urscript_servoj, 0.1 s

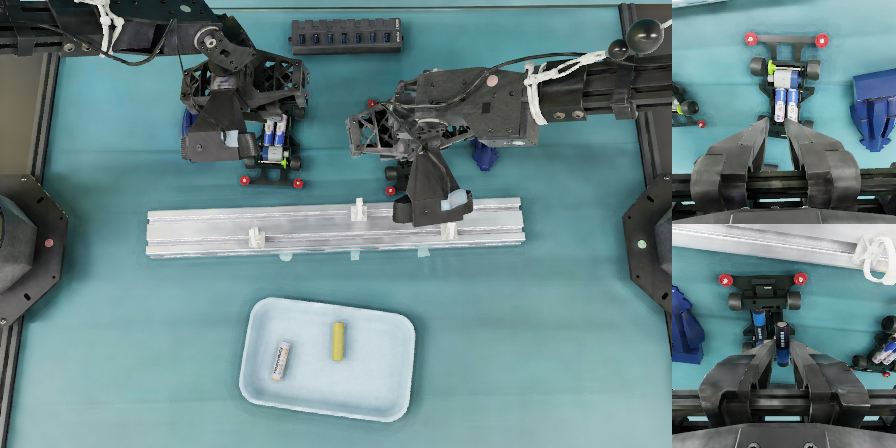R joints -14 16 17 -14 51 -105, 139 -74 66, 22 6 -97, -17 99 2, 13. L joints 29 11 23 -10 46 128, 172 101 71, -2 -22 -98, 4 97 -22, 15. Camera -180 9 792, 27 0 -96, 0 -100 0
servoj([-0.2441, 0.2836, 0.2902, -0.2389, 0.8975, -1.8360]) # right
rq_move(205) # right
servoj([0.4977, 0.1916, 0.4059, -0.1716, 0.7961, 2.2263]) # left
rq_move(195) # left

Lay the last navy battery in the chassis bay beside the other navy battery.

servoj([-0.2557, 0.3023, 0.3089, -0.2435, 0.8808, -1.8413]) # right
rq_move(255) # right
rq_move(197) # left
